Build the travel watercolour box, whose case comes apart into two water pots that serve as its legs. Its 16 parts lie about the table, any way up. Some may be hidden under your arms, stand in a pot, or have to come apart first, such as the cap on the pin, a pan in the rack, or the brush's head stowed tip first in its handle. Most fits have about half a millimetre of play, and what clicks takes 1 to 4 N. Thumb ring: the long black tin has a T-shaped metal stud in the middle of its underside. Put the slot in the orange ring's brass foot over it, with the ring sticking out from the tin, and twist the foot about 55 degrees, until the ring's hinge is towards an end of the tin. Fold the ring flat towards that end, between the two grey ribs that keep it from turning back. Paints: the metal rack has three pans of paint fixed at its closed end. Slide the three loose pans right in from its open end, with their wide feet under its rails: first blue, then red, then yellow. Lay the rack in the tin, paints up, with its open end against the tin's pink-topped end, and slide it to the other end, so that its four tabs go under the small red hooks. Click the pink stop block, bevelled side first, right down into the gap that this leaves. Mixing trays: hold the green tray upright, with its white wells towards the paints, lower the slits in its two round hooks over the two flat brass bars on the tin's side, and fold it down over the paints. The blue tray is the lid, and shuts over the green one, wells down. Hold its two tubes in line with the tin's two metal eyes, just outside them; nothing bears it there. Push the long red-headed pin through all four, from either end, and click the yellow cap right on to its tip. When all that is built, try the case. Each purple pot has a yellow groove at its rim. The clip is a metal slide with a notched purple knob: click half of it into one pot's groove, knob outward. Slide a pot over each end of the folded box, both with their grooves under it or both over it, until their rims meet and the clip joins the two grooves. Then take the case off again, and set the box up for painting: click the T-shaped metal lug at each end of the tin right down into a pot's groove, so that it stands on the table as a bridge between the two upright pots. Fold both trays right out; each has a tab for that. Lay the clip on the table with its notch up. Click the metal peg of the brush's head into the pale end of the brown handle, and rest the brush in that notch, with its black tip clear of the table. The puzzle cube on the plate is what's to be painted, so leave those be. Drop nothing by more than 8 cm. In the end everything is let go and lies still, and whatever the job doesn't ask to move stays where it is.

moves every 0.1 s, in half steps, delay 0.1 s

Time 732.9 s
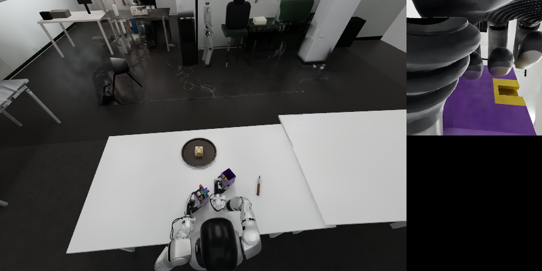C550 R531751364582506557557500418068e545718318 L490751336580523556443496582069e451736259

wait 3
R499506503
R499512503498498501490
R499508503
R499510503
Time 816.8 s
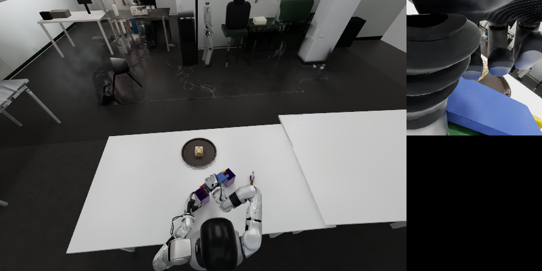C550 R510734352523592531556513418053e552690322 L490752336577538551445500583069e449735262

R505528488490500494490 L497504499
R505528488488498495490 L497504499
R505528488488498495490 L497504499
R505530487491498495490 L497504499
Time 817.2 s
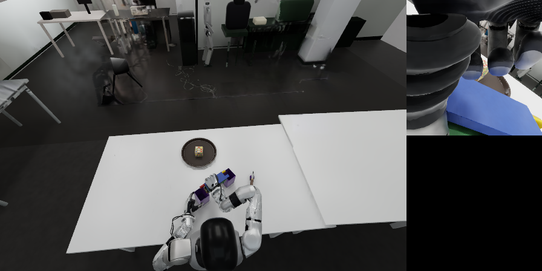C550 R510734352523592531556513418053e552690322 L490752336577538551445500583069e449735262

R506530486494500496490 L497504499
R506532486496500496490 L497504499
R506532486495498494490 L497504499
R506532486489498492490 L497504499
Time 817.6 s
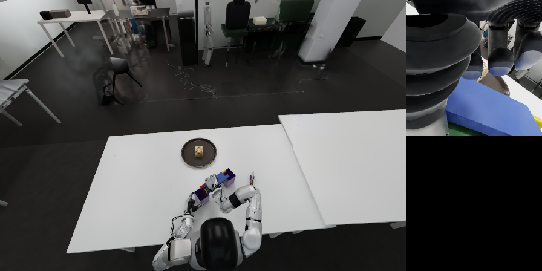C550 R510734351522592532556515419053e551690322 L490752336577538551445500583069e449735262

R509532487486500489490 L497504499
R509532487485500487490 L497504499
R509532487484502486490 L497504499
R509532487486502489490 L497504499
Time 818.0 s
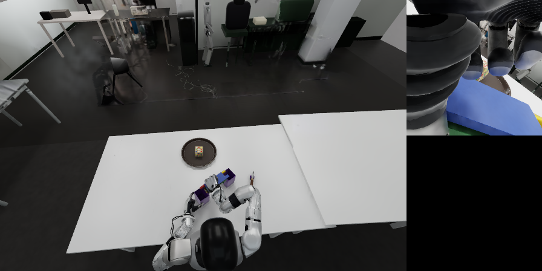C550 R510735351523592532557514419053e551690322 L490752336577538551445500583069e449735262

R511532486488500493490 L497504499
R510532484488500495490 L497504499
R509530487490500494490 L497504499
R509530487490500494490 L497504499
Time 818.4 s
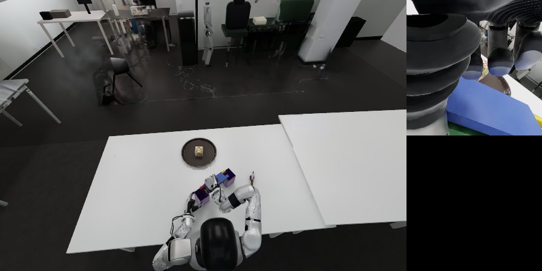C550 R510735351524592532557514419053e550690322 L490752336577538551445500583069e449735262

R509530487489500492490 L497504499
R509530487488500493490 L497504499
R509530487488500493490 L497504499
R509530487488500493490 L497504499
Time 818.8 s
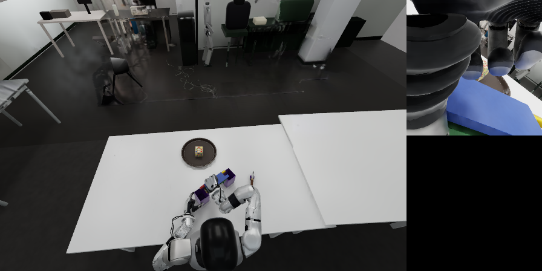C550 R510735351524591533557514419053e550690322 L490752336577538551445500583069e449735262

R509530487488500493490 L497504499
R509530487488500493490 L497504499
R509530487488500493490 L497504499
R509530487488500493490 L497504499
R509530487488500493490 L497504499
R509530487488500493490 L497504499
R509530487488500493490 L497504499
R509530487488500493490 L497504499
R504512496494500496490 L497504499
R503494505500500500490 L497504499
R502498504 L497504499
L497504499
R502502499497500499520 L497504499
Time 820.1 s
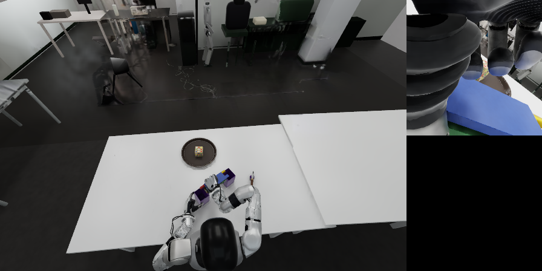C550 R510735351524592532558513419053e551690322 L490752336577538551445500583069e449735262

R503502501499502498520 L497504499
R503502501499500498515 L497504499
R505492511506506504500 L497504499
R506490513506506504500 L497504499
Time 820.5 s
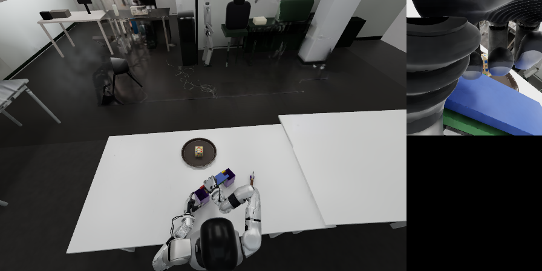C550 R509737349525592530560509421066e550690322 L490752336577538551445500583069e449735262

R505490511504506503500 L497504499
R502492508 L497504499
R501484506 L497504499
R497476504 L497504499
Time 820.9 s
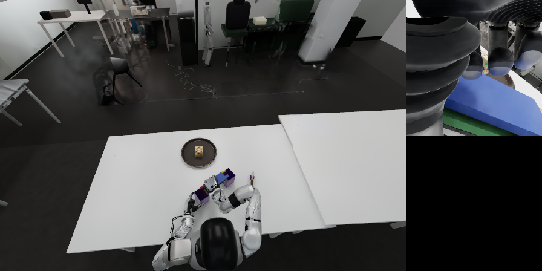C550 R510736350526592529558509419066e551690322 L490752336577538551445500583069e449735262

R496470502 L497504499
R495470498 L497504499
R507470501511492504500 L497504499
R520470504519486506500 L497504499
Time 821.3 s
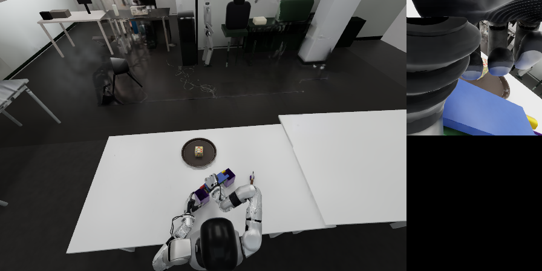C550 R511732351526592530557511419066e553687321 L490752336577538551445500583069e449735262

R536470505529476508500 L497504499
R542472504531470509500 L497504499
R547488506533466508477 L497504499
R546504506533464508477 L497504499
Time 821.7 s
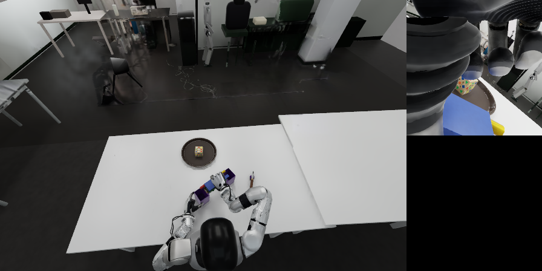C550 R520727353517587546564526427061e564686318 L490752336577538551445500583069e449735262

R523508502522474505490e559528466 L497504499
R513508503522474505500e546530471 L497504499
R513502509530470507500 L497504499
R521498512538468508500 L497504499
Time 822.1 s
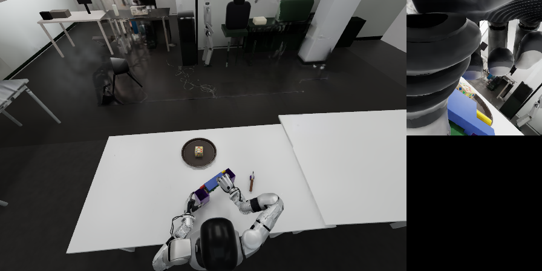C550 R527730354507580560572538441046e576690311 L490752336577538551445500583069e449735262

R517500507538468508500 L497504499
R508498503525476505500 L497504499
R508500503522478505500 L497504499
R506500504525476505500 L497504499
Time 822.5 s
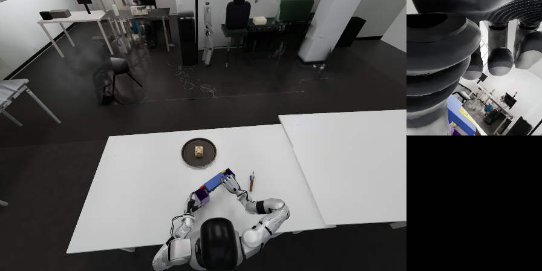C550 R531730356493567574577550461046e581694306 L490752336577538551445500583069e449735262

R509502505521482505500 L497504499
R505498506526480507500 L497504499
R504500507530476512500 L497504499
R505502511532476511500 L497504499
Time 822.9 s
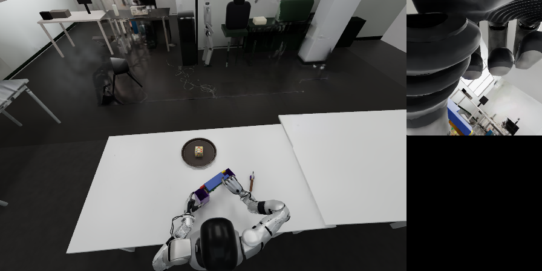C550 R532731357481556581579558478046e582697305 L490752336577538551445500583069e449735262

R504498512529478510500 L497504499
R501496511521484507500 L497504499
R502498508514490506500 L497504499
R501498506512492505500 L497504499
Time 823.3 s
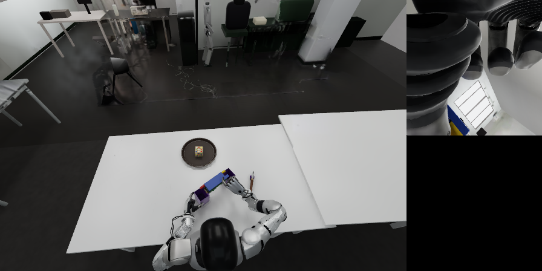C550 R533732358468542585577564498046e580702307 L490752336577538551445500583069e449735262

R500498504509494505500 L497504499
R502498504506496504500 L497504499
L497504499
L497504499
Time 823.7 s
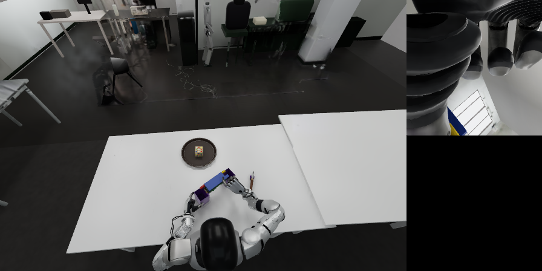C550 R533732359464536586576565504046e580704307 L490752336577538551445500583069e449735262

L497504499
L497504499
L497504499
L497504499
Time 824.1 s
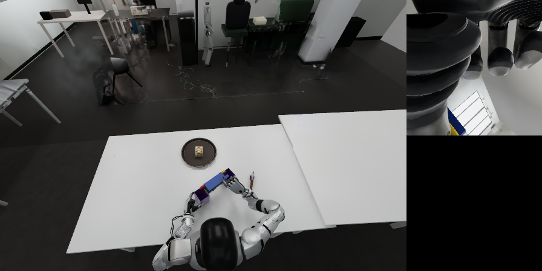C550 R533732359464536586576565504046e579704307 L490752336577538551445500583069e449735262

L497504499
L497504499
L497504499
L497504499
L497504499
L497504499
R493500508 L497504499
R487500515 L497504499
R486500521 L497504499
R487496524 L497504499
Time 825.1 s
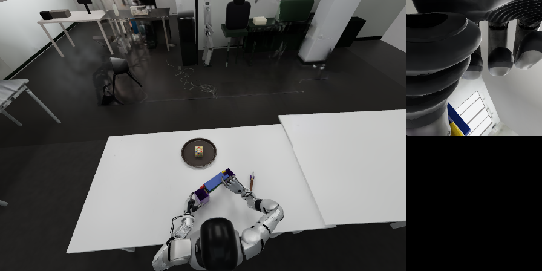C550 R531733360463537586575566504046e578705308 L490752336577538551445500583069e449735262

R490488521 L497504499
R492482515 L497504499
R496474511501500497500 L497504499
R498470510 L497504499
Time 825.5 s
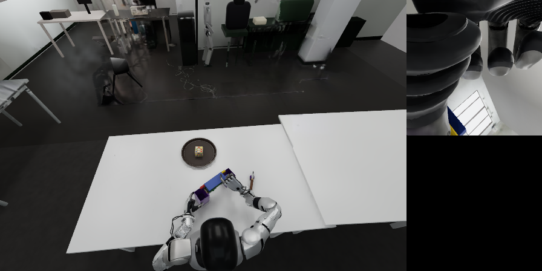C550 R529731363464537586576565504046e577705310 L490752336577538551445500583069e449735262

R495470509 L497504499
R493474508502500499500 L497504499
R489474510 L497504499
R488474512 L497504499
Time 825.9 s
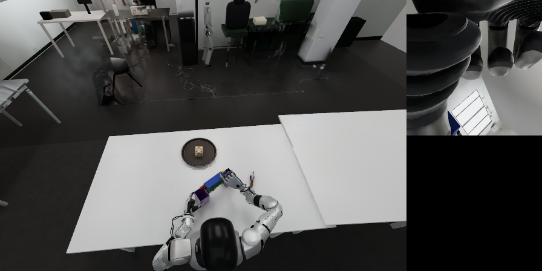C550 R529727365465537586576565503046e577702310 L490752336577538551445500583069e449735262

R487476515 L497504499
R485478519 L497504499
R486480521 L497504499
R488482521 L497504499
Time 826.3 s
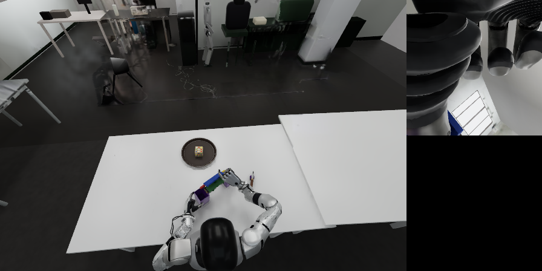C550 R526724367464537586576565504046e576700311 L490752336577538551445500583069e449735262

R491484518 L497504499
R491488518 L497504499
R491488518 L497504499
R491488518 L497504499
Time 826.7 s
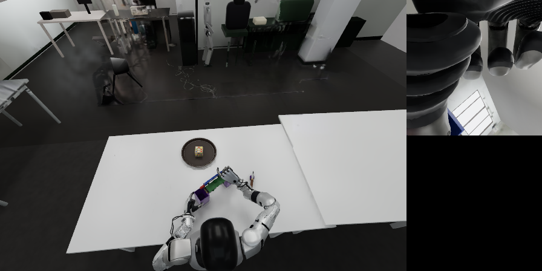C550 R525723370464537586576565504046e574700313 L490752336577538551445500583069e449735262

R494488514 L497504499
R496490511 L497504499
R499490507 L497504499
R500488504 L497504499
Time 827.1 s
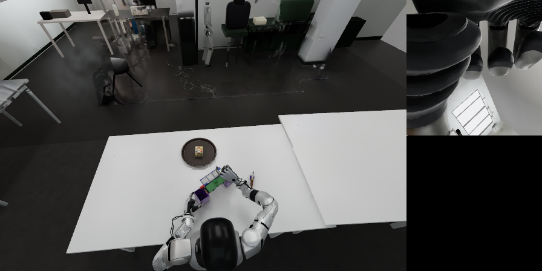C550 R524723371464537586576565504046e573700314 L490752336577538551445500583069e449735262

R499488503 L497504499
R497488504 L497504499
R499492503 L497504499
R501496502 L497504499
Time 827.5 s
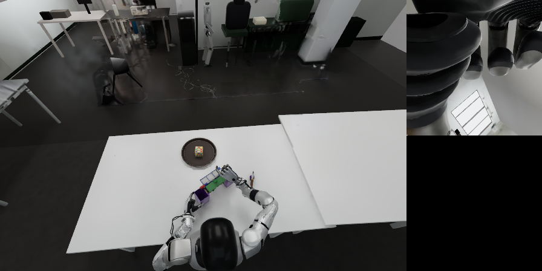C550 R524722372465536586576565504046e573700314 L490752336577538551445500583069e449735262

L497504499
L497504499
L497504499
L497504499
L497504499
L497504499
R497500499493504499486 L497504499
R496500497485508496486 L497504499
R492502493473514495495 L497504499
R493510490465516493500 L497504499
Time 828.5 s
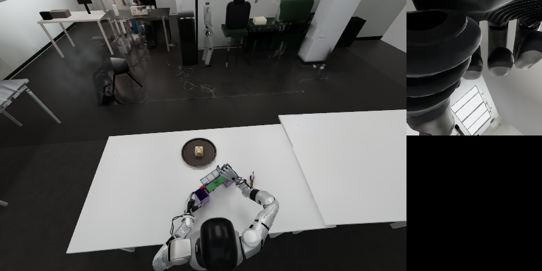C550 R523720372468541586577564498033e573698314 L490752336577538551445500583069e449735262

R492512488461518493500 L497504499
R492514488458518492500 L497504499
R493514486458518492500 L497504499
R493516486458518492500 L497504499
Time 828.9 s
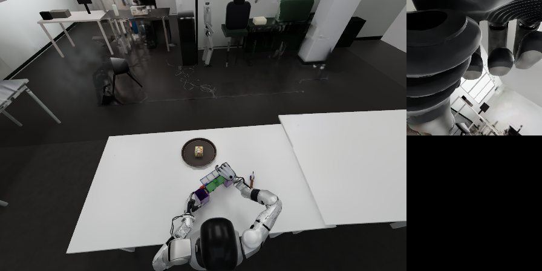C550 R522720371480559578578558476033e574692313 L490752336577538551445500583069e449735262

R493516486458518492500 L497504499
R493516486458518492500 L497504499
R494512487458518492500 L497504499
R493510490458520492500 L497504499
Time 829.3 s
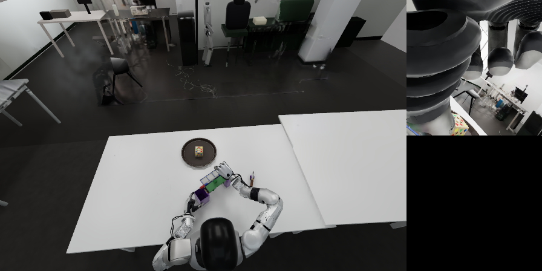C550 R522721369492577563576545454033e573687313 L490752336577538551445500583069e449735262

R492508488458520492500 L497504499
R492508488459518494500 L497504499
R489510483459518494500 L497504499
R488512479459518494500 L497504499
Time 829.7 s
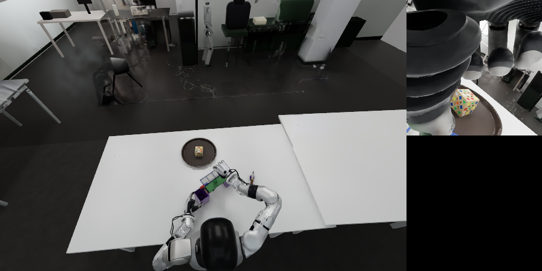C550 R520722367503591542571528436033e570683314 L490752336577538551445500583069e449735262

R484520472463518494500 L497504499
R484524472471516495500e480508514 L497504499
R485524474478514495500e484512512 L497504499
R485520478483510497500 L497504499
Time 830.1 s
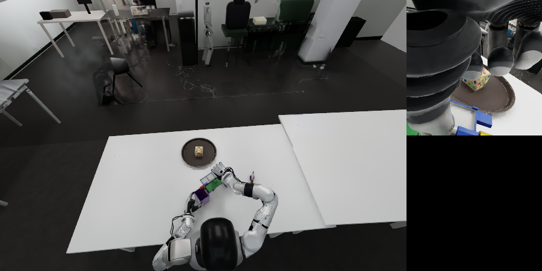C550 R518726363510597521565510424033e566682316 L490752336577538551445500583069e449735262

R488518484487506497500 L497504499
R491518487490506498500 L497504499
R494518487493504499500 L497504499
R495514489493504499500 L497504499
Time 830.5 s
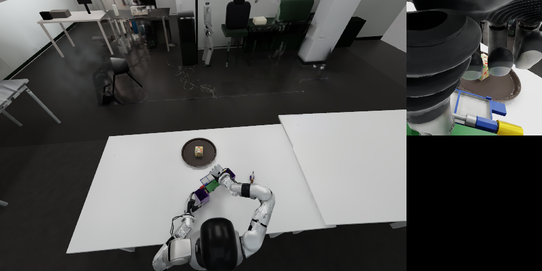C550 R516728360512598514561504421033e564683317 L490752336577538551445500583069e449735262

R495514489493502499500 L497504499
R493514490493502499500 L497504499
R493516490495504498500 L497504499
R494514492 L497504499
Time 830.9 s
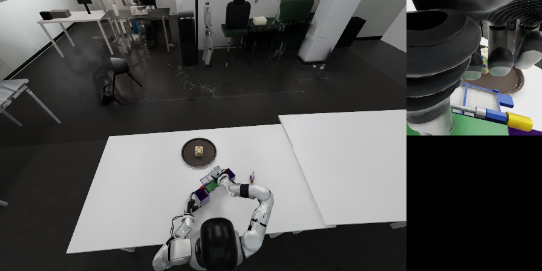C550 R515730358512599510560501420033e563683318 L490752336577538551445500583069e449735262

R497508495 L497504499
R499506498 L497504499
R499506498 L497504499
R499506498 L497504499
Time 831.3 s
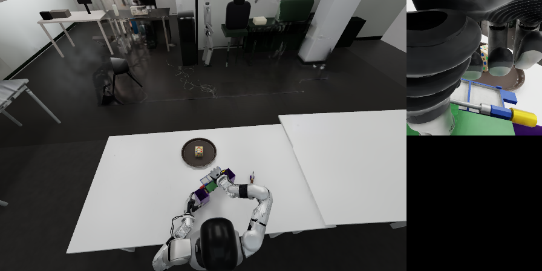C550 R514731358513599509558500419033e562684318 L490752336577538551445500583069e449735262

R499504498 L497504499
L497504499
L497504499
L497504499
L497504499
L497504499
L497504499
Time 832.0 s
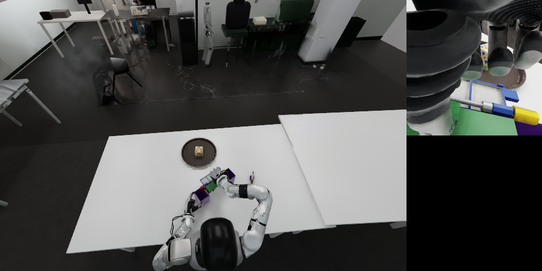C550 R514731357513599508559499419033e562684318 L490752336577538551445500583069e449735262

L497504499
L497504499
R500506500 L497504499
R500512500 L497504499
R500514500 L497504499
R501514502 L497504499
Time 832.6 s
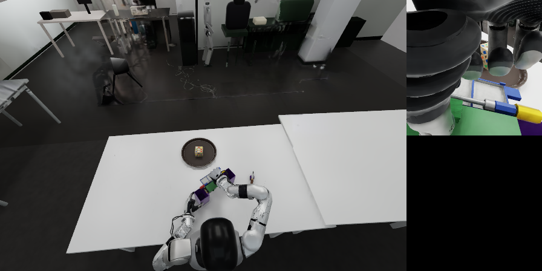C550 R514732357513599508559499419033e562685319 L490752336577538551445500583069e449735262

R501514502 L497504499
R503516501 L497504499
R504510503 L497504499
R505506502 L497504499
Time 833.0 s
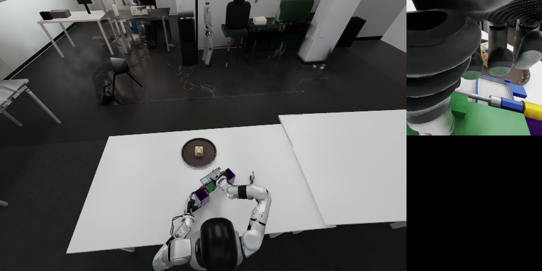C550 R513734357512599509559500419033e562686319 L490752336577538551445500583069e449735262

R505506502497500499495 L497504499
R505506502497500499495 L497504499
R505506502499500498495 L497504499
R506506499499502498495 L497504499
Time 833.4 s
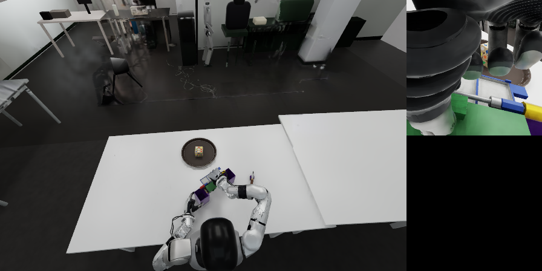C550 R513734357512599509560500420028e562686319 L490752336577538551445500583069e449735262

R506506499499502498495 L497504499
R504504500497502499495 L497504499
R504504500497502499495 L497504499
R504504500497502499495 L497504499
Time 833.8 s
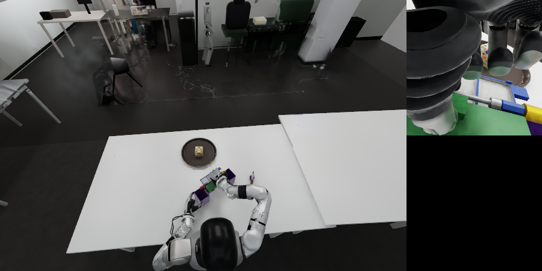C550 R513734357512599509560501420025e562686319 L490752336577538551445500583069e449735262

R504504498499502498507 L497504499
R504504500 L497504499
R504504498 L497504499
R504504498 L497504499
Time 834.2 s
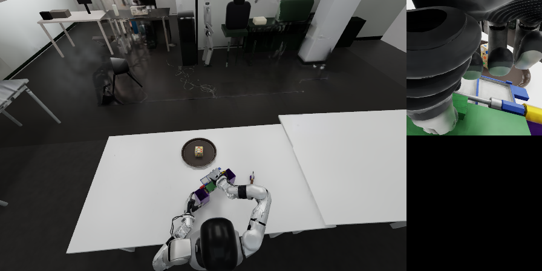C550 R513734357512599509560501420025e562686319 L490752336577538551445500583069e449735262

R504502498 L497504499
L497504499
L497504499
L497504499
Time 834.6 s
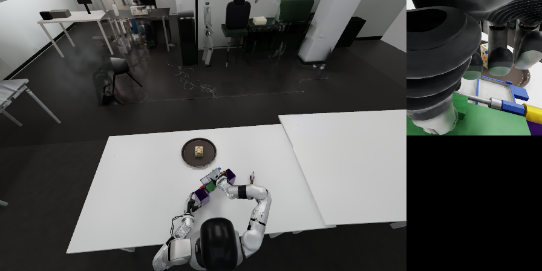C550 R513734357512599510560501420025e562686319 L490752336577538551445500584069e449735262

L497504499
L497504499
L497504499
L497504499
L497504499
R502500499501500502500 L497504499
R502500499504500504500 L497504499
R500498500507500505500 L497504499
R500498500508500507500 L497504499
R501498502508500507500 L497504499
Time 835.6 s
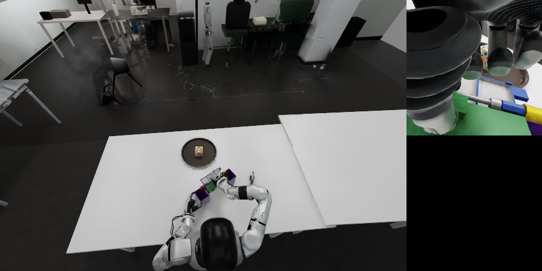C550 R514734357510599512559503420024e562687319 L490752336577538551445500584069e449735262

R500498500508500507500 L497504499
R495496503507498505495 L497504499
R495496503506498504495 L497504499
R495496503504498503495 L497504499
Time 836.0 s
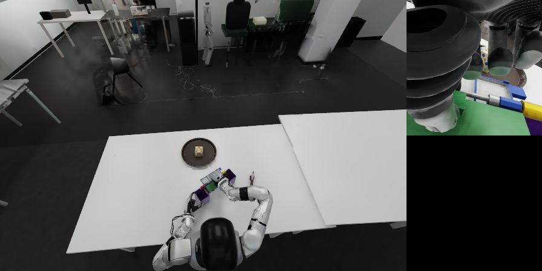C550 R514735357508599514559506419018e564687318 L490752336577538551445500584069e449735262

R495496503504498503495 L497504499
R495496503504498503495 L497504499
R495496503504498503507 L497504499
R495496503 L497504499
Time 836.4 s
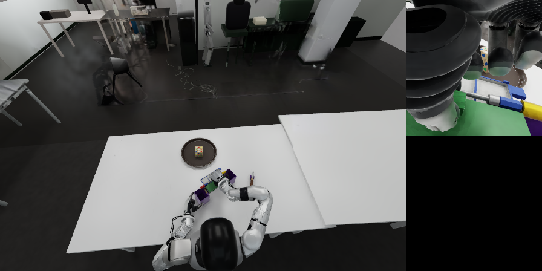C550 R514735357508599514559506419017e564688318 L490752336577538551445500584069e449735262

R495496503 L497504499
R495498503 L497504499
R495496503 L497504499
R496496502 L497504499
R496498502 L497504499
R495496503 L497504499
R495496503 L497504499
R496496502 L497504499
R496496502 L497504499
R496496502 L497504499
R496496502507500505500 L497504499
R497494499511500508500 L497504499
R501490497521500514500 L497504499
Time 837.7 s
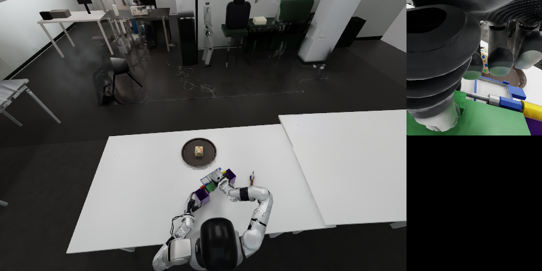C550 R514735357507599516559509420017e564688318 L490752336577538551445500584069e449735262

R502488495527498518500 L497504499
R505486491533498522500 L497504499
R506486490534500523500 L497504499
R506484490537500526500 L497504499
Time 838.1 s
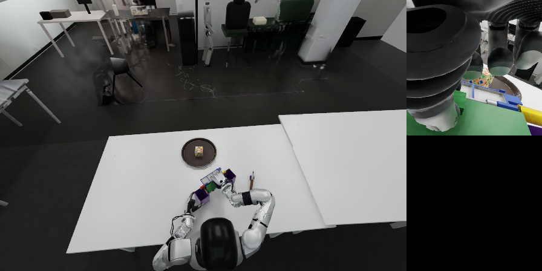C550 R515733356495595531557528423017e568693317 L490752336577538551445500584069e449735262

R506484490537500526500 L497504499
R507486488537500526500 L497504499
R509486487537500526500 L497504499
R509486487537500526500 L497504499
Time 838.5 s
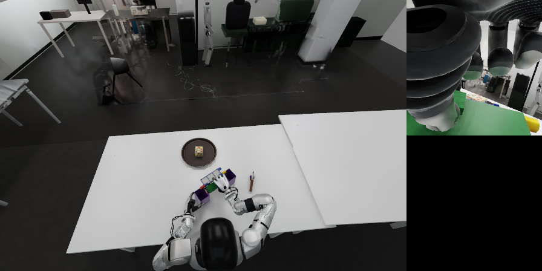C550 R516732354481583552550554432017e572701314 L490752336577538551445500584069e449735262

R509486487537500526500 L497504499
R510488488537502526500 L497504499
R510490488537502526500 L496504500
R510492488537500526500 L496504500
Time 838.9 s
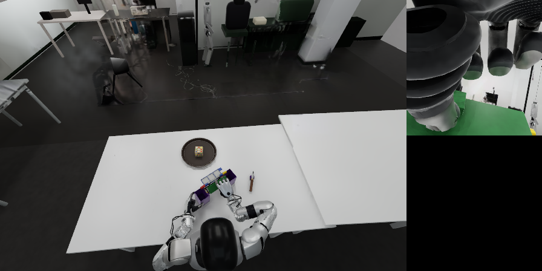C550 R518731351469565569539575447017e574712310 L490752335578538550446500584069e449735262

R512494488537500524500 L496504500
R508494494525500514500 L496504500
R508496494523500515500e502534472 L496504500
R509498491527500518500e498540470 L494504501
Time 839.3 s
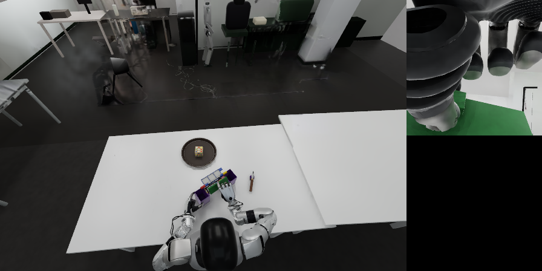C550 R519731349461547580528588462017e575720304 L490752335578538550446500584069e449735262

R511498490530502521500 L494504501
R509498491528500520500 L494504501
R508500494523500515500 L494504501
R508500494518500513500 L494504501
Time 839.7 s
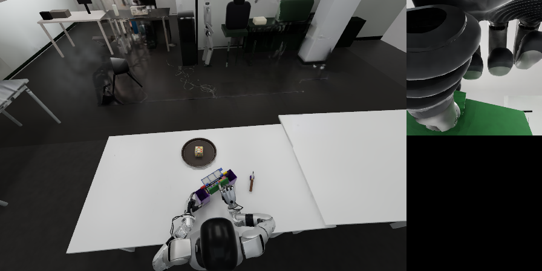C550 R521731348457528586518596478017e574726300 L490752335578538550446500584069e449735262

R505500497511502508500 L494504501
R504498500 L494504501
R504498500 L494504501
R504498500 L494504501
